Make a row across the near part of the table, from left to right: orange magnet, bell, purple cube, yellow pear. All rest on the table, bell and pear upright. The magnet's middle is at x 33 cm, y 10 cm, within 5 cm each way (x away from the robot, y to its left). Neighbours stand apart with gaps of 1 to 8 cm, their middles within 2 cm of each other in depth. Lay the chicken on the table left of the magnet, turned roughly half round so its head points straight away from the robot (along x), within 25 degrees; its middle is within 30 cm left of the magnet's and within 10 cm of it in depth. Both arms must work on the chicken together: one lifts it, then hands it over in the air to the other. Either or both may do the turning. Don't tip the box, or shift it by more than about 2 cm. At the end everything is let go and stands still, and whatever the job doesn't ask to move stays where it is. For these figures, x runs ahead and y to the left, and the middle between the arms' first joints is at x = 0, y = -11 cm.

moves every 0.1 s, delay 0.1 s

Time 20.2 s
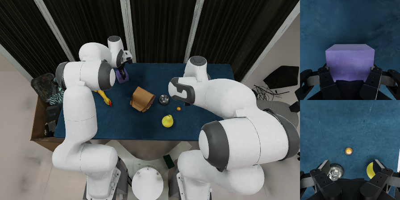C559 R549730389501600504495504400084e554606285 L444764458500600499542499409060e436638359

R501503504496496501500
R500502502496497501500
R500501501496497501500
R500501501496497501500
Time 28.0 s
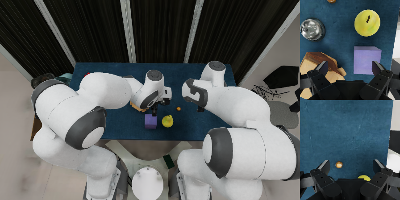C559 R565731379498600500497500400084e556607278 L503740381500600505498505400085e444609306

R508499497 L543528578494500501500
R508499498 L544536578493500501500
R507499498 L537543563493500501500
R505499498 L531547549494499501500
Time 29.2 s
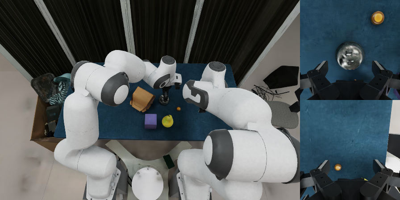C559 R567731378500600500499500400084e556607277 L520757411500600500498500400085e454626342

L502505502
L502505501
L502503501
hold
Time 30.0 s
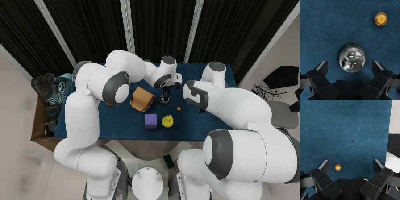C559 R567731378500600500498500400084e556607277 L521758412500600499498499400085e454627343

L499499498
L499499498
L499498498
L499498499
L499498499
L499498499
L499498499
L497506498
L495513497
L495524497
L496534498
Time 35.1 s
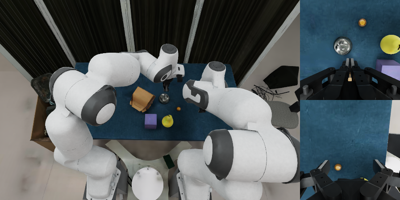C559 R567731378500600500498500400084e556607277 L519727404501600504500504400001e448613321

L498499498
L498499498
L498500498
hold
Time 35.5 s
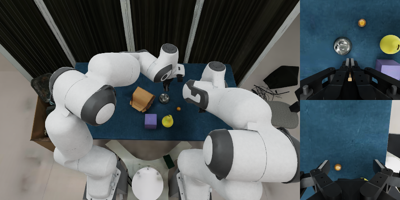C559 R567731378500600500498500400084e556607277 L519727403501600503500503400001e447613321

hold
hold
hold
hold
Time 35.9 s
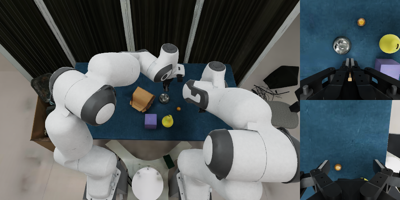C559 R567731378500600500498500400084e556607277 L519727403500600503500503400001e447613321

L501505503500499500540
L501511506499498500540
L503525514498496500540
L504538521498494499540
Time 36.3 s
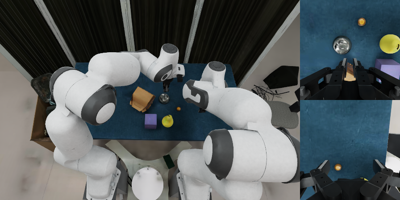C559 R567731378500600500498500400084e556607277 L519728403500600502501502400018e448613323

L506550527498493499540
L507559530499493499540
L509562527499494498540
L510563522499495498537
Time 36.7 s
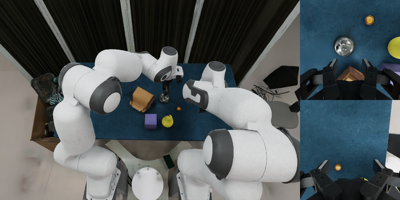C559 R567731378500600500498500400084e556607277 L518740409498600499507499400053e450619332

L511552515500497498528
L510540511501499498519
L509523509502500498510
L507509508502500498500
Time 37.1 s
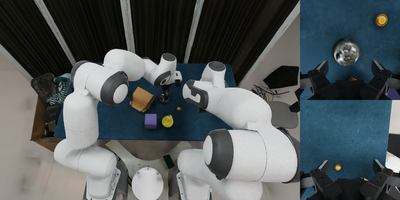C559 R567731378500600500498500400084e556607277 L519756411498600496511496401084e453626343

L505501508503500498500
L504499507503500499500
L503499506503500499500
L502500505503500499500
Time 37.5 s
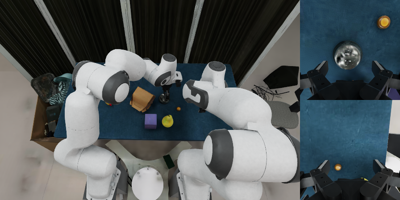C559 R567731378500600500498500400084e556607277 L520757412499600496511496401085e454628344

L502501504
L501501502
hold
hold
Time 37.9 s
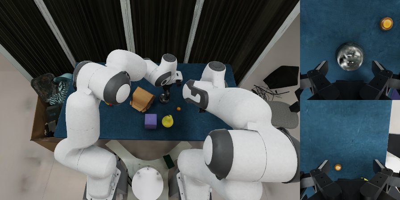C559 R567731378500600500498500400084e556607277 L521757414500600498510498401085e455628344

L499501498
L499500498
L499500498
L499500498
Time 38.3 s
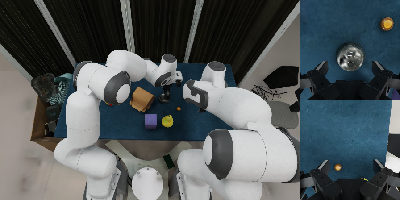C559 R567731378500600500498500400084e556607277 L521758414500600498511498401085e455628344

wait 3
L499498500
L496505499
L493512499
L494522499
L495531499
L499531500
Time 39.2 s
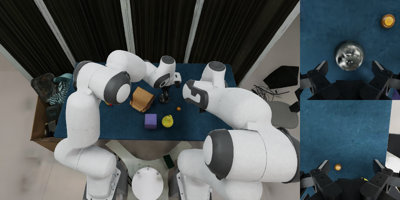C559 R567731378500600500498500400084e556607277 L519761413500600498511498401085e455628344

L501527501
L503518502
L503510503
L503504505500501500460
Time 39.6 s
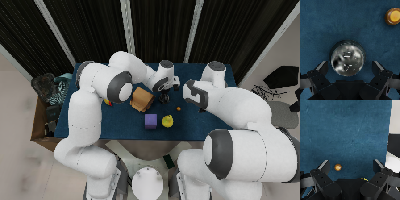C559 R567731378500600500498500400084e556607277 L518767412500600498511498401085e456631347

L503501505501500500460
L503501505501500500460
L502501505500500501460
L502501504500501501460
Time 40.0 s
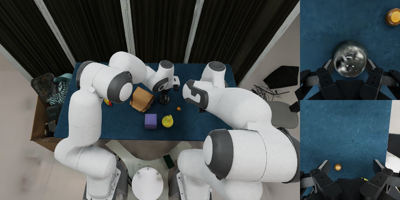C559 R567731378500600500498500400084e556607277 L519767412501600498511498401063e456631347

L502502503500501501460
L501502502500500501460
L501502501
hold
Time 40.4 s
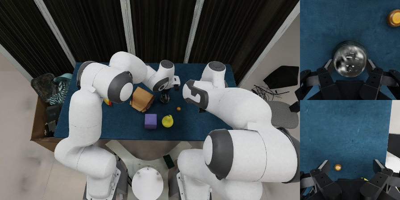C559 R567731378500600500498500400084e556607277 L519767413501600499510499401063e456632347

L499502499
L499502499
L499502499
L499502499
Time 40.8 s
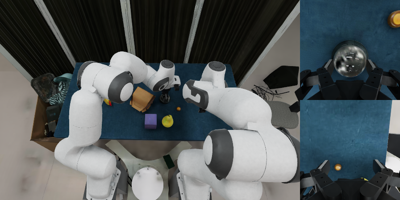C559 R567731378500600500498500400084e556607277 L519767413500600499511499401063e457632347

L499502499
L499502499
L499502499
L499494498
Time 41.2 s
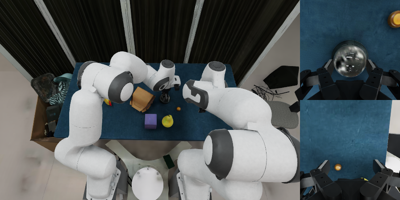C559 R567731378500600500498500400084e556607277 L519767413500600499511499401063e457632347

L500486498
L503465497
L505444496
L506425484
L506413470
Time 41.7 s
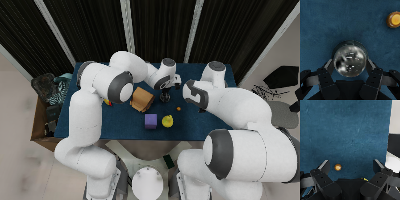C559 R567731378500600500498500400084e556607277 L520763414498600498511498401063e456630345

L500422453
L493436440
L487457442
L485473449
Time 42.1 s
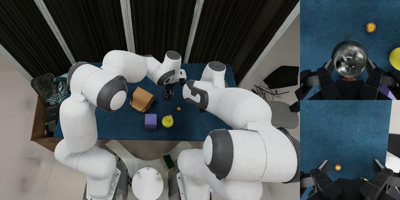C559 R567731378500600500498500400084e556607277 L523744405499600499511499401063e453620334

L481480451
L479483450
L464482442
L450480436
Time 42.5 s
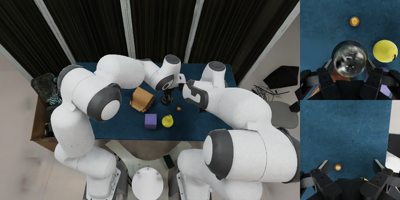C559 R567731378500600500498500400084e556607277 L520740393497600497511497401063e450614323

L430481440502501497490
L416483447503502497490
R495505503 L405488457504501496490
R490510506500499500500 L400493465505501496490
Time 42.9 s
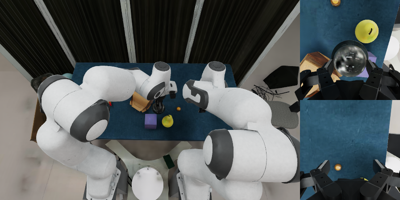C559 R567731378500600500498500400084e556607277 L507738380497600494512494401063e445609309

R476524516500496500500 L403506470505501496490
R464536526501494500500 L408517472505501496490
R451551535500493501476 L427537475505501496490
R443562540499492502476 L444552479504501496490
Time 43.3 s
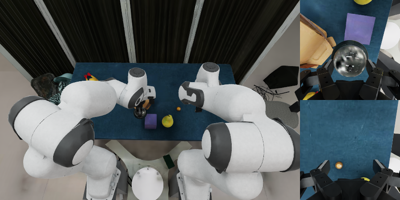C559 R563735380502600500501500400084e556607282 L480739372497600494512495401063e436607292

R447568539499493502479 L466561485504502497490
R454569536499495502488 L482565491503502497490
R471560526499497502500 L491555496502502498490
R486550518 L495544499
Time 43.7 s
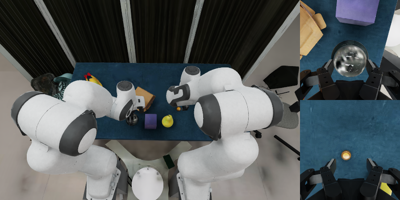C559 R547751389501600500510500400060e554608306 L467753367499600497512498401063e437607297

R496531512 L497531501
R501516509 L499521503
R502504508 L500511504
R503499507 L500505504502499498490
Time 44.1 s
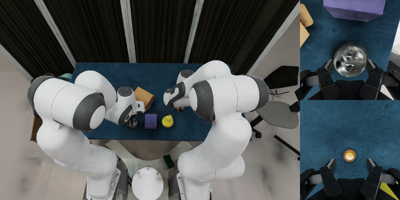C559 R542764392500600498511498401060e553613321 L466765366499600496510496401063e440609312

R503498505 L499501503503499498490
R503498504 L498499503503499498490
R504499502 L498499502503499499490
R504499501 L497499501503499499490
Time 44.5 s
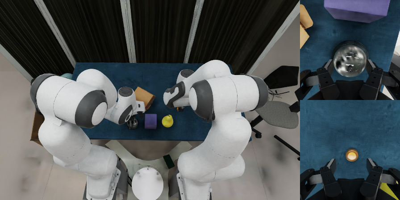C559 R542764394499600499511499401060e553614321 L466767367499600496510496401063e441610315

R503500500 L497499500
L497500498
L498500497
L499499497
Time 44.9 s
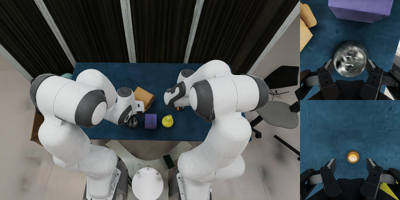C559 R543764394500600500511500401060e553614321 L466767368500600498511498401063e440610315

L499499498
hold
L500498501
L500498501
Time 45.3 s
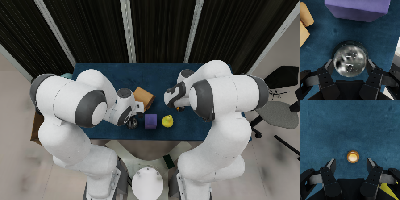C559 R543764394500600500511500401060e553614321 L466767367500600498511498401063e440610315

L500498501
L499498501
L499498501
hold
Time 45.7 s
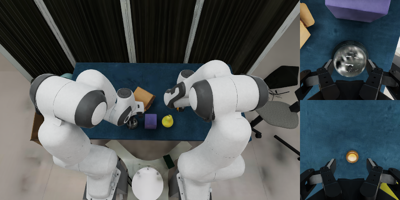C559 R543764394500600500511500401060e553614321 L466767367500600498511499401063e440610315

hold
hold
hold
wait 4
R501505499 L500500500499500500522
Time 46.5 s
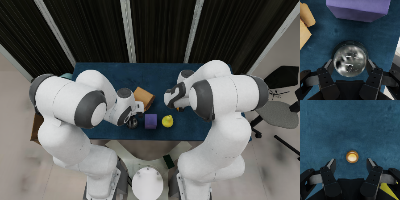C559 R543764394500600500511500401060e553614321 L466766367500600499511499401063e440609314

R503510498 L500500500499500500522
R503517498 L500492500499500500522
R502523498 L499485500499500500516
R501524499 L490475500499497500507
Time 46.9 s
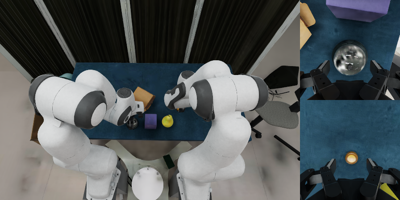C559 R544765393500600501511501401060e553614322 L465766367500600498511499401082e440609313

R500522501 L481468500500495499500
R500516502 L460463499500489499500
R499510503 L441461497501484499500
R499504504500500500460 L425463496501480499500
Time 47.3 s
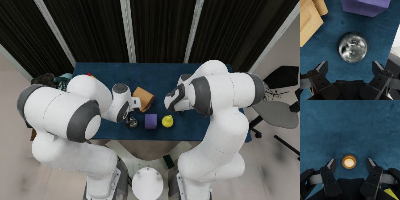C559 R544770392500600500511500401060e553616326 L461759368499600498517498402085e438607304

R499500505500500500460 L419465495501478499500
R500497505500500500460 L418468494501477499500
R500494504500500500460 L419469495501477499500
R500493504500500500460 L419470496501478499500
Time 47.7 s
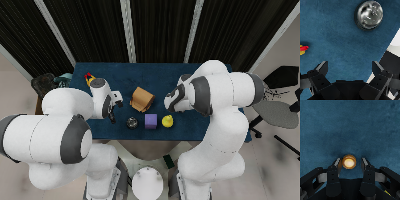C559 R544770392500600500511500401034e553616326 L435748369500600498544498410085e434607285

R500492504499500500470 L419471496500478499500
R500494502499500500472 L419472498500478499500
R500496501498500499472 L419471500499478500500
R500497500498500499472 L423473502499479500500
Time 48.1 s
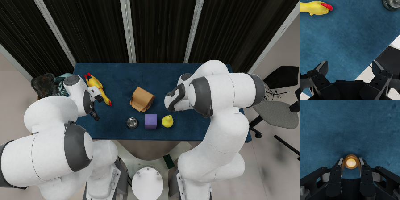C559 R544769393500600502511502401027e553616325 L410740368501600500566499425085e436608276

R500498499 L426475503499480499500
R500498499 L442481504498484499500
R501498500 L455488504498488499500
R501498501 L472495505497493499500
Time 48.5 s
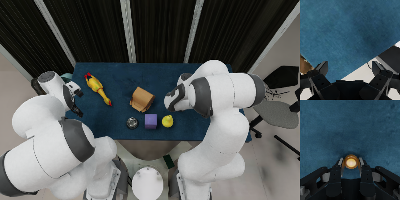C559 R544769393500600501511501401027e553616325 L391732367501600502579500439085e437609276

R500499502 L483500505497496499500
L491503505497498499500
L495504505497499499500
L496504504497499499500
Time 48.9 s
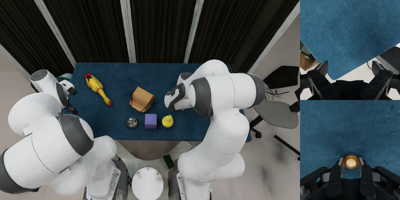C559 R544768393501600500511500401027e553615325 L384730368501600501583500444085e436608278

L497503504497500499500
L497503504
L497503504
L497503504
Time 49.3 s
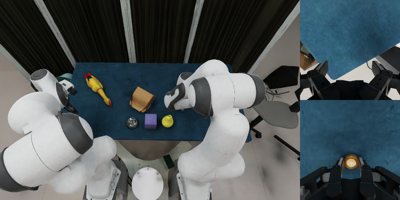C559 R544768393501600500511500401027e553615325 L384730368501600500583499444085e436608279

L498502503
L500502502
hold
L502499501
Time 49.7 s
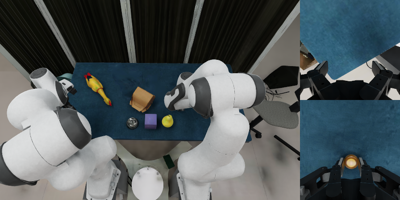C559 R544768393501600500511500401027e553615325 L383731368502600498583498444085e435607282

L502499500
L502498500
L502498500
L501498499
L501498499
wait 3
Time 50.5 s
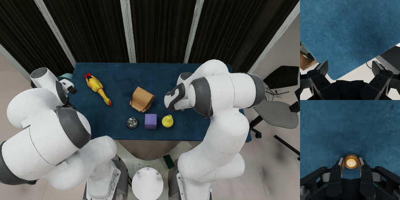C559 R544768393501600500511500401027e553616325 L383731369502600498583498444085e434607282

hold
hold
hold
L501502499
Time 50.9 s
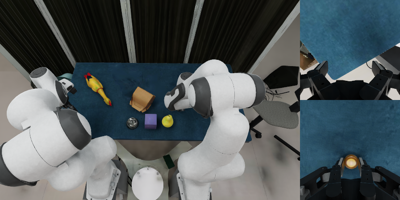C559 R544768393501600500511500401027e553616325 L383730369502600499583498444085e435607282

L501502499
R500492500 L501502499
R500484500
R499464499
R498445497
R483435491
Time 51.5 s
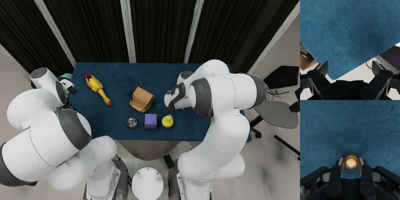C559 R544765394501600500511500401027e553614322 L383731368502600498583497444085e435607282

R467433484
R442446473
R426461463
R417478457
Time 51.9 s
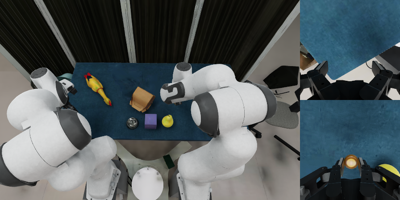C559 R538750395502600501512501401027e552609309 L383731368502600498583498444085e435607282

R416490454
R417496456498502502490 L500501503500498501500
R419498459498502502490 L500501505
R419498464498502501490 L503503514499492502500
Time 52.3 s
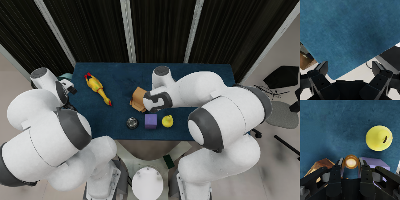C559 R508745383501600502512501401027e548608302 L383731368502600498583498444085e435607282

R417499470498502501490 L505506524497488502500
R416500476498502501490 L509510543494478503500
R417502480497502500490 L512515560491471504500
R432504486497501500490 L515520574488465503500
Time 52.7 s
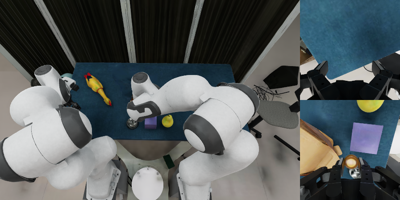C559 R482744374500600503511503401027e543609303 L386730373499600497591499458085e434607286

R445505491497501499490 L517525582486461501500
R460505495497501499490 L517528585484459499500
R469505497 L516529586483458497500
R459507495 L516530587483457495500
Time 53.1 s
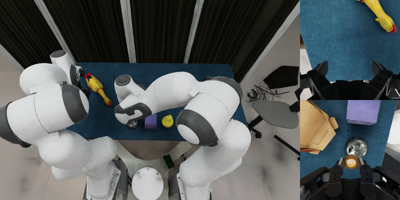C559 R465744371499600502511502401027e538612309 L392734393499599488600500495085e427608307

R447510492 L517529587483457494500
R440523489 L520531587485457492500
R438537488 L523532588486457490500
R455551492 L521536576488463490500
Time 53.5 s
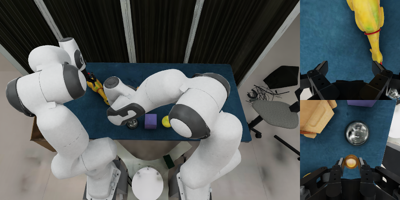C559 R454746370499600502510502401027e533615315 L396739412507597477595501532085e420615328

R471561498 L518538564490470490500
R485554503 L512537544493481492500
R492543506 L508533528495489493500
R493527505 L506521517497494494500
